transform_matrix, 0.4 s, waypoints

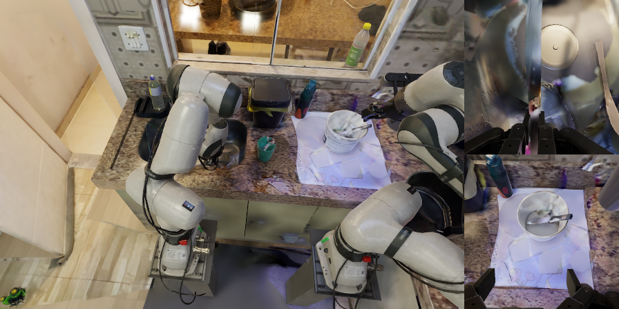R 345 -365 565, 45 1 -89, 1 -100 0, 89. L 435 256 80, 7 16 -98, 96 -27 3, 14. Camera -316 74 1241, 57 6 -82, 9 -100 -1
right matrix: 0.893 0.008 0.449 0.345 0.006 -1.000 0.005 -0.365 0.449 -0.002 -0.893 0.565; gripper: 0.089
left matrix: 0.262 0.962 0.072 0.435 0.950 -0.271 0.159 0.256 0.172 0.026 -0.985 0.080; gripper: 0.014

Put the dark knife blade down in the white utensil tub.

right matrix: 0.893 0.007 0.449 0.345 0.005 -1.000 0.005 -0.365 0.449 -0.003 -0.893 0.565
left matrix: 0.291 0.955 0.048 0.425 0.941 -0.295 0.164 0.259 0.171 -0.003 -0.985 0.093; gripper: 0.000
